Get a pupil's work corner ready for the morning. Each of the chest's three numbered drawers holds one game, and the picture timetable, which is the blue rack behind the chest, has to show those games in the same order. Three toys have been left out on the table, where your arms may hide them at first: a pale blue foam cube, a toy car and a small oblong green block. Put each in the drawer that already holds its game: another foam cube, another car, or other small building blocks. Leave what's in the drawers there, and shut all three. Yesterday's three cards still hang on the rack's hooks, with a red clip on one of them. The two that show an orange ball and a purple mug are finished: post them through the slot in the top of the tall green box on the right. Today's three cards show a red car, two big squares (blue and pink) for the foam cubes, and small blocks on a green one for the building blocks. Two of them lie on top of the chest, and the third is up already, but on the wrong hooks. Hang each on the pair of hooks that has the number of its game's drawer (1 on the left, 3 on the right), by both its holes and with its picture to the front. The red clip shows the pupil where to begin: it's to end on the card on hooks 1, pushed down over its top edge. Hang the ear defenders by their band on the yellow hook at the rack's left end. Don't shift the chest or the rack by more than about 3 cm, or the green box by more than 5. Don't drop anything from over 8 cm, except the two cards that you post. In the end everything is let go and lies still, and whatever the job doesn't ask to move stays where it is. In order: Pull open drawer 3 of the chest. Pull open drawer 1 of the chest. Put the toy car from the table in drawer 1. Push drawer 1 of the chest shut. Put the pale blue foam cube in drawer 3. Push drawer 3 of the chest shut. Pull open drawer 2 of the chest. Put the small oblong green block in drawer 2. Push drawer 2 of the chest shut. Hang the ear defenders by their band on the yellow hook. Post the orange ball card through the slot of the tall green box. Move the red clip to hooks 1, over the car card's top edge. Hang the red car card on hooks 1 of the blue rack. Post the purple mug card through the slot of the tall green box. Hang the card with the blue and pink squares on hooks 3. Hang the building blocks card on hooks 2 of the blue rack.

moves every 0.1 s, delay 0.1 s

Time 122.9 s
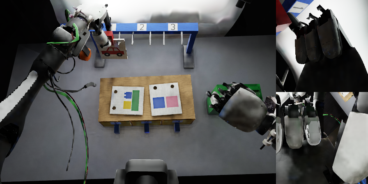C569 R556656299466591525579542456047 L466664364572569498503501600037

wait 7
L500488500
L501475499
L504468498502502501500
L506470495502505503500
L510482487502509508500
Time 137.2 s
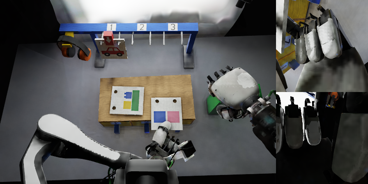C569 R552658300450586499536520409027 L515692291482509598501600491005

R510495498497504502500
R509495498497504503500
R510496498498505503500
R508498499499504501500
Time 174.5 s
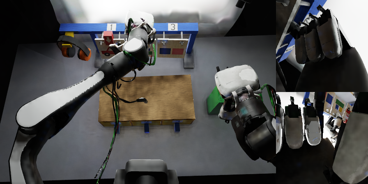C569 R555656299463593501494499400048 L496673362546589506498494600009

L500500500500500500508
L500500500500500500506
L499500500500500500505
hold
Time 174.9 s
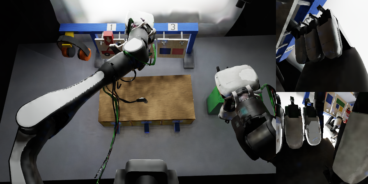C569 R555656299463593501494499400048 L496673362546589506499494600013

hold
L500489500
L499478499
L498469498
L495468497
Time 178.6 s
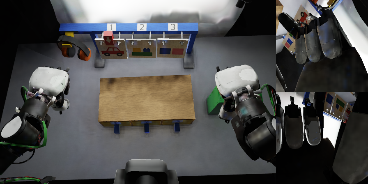C569 R555656299463593501494499400048 L434664308549587506499493600014

L496500497
L498500498
hold
hold
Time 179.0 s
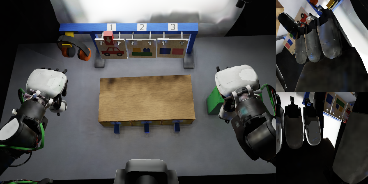C569 R555656299463593501494499400048 L433664307548587507499493600014

hold
hold
hold
hold
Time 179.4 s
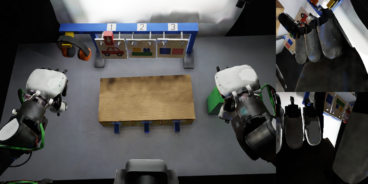C569 R555656299463593501494499400048 L433664307548587506499493600014

hold
hold
hold
hold
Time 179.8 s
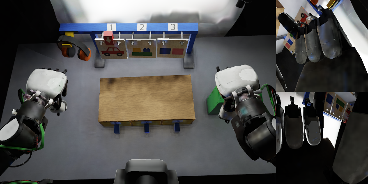C569 R555656299463593501494499400048 L433664307548587507499493600014

hold
hold
hold
hold
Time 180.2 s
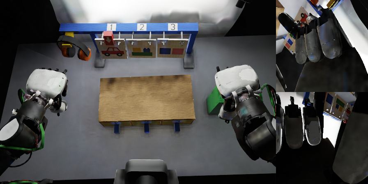C569 R555656299463593501494499400048 L433664307548587506499493600014

done
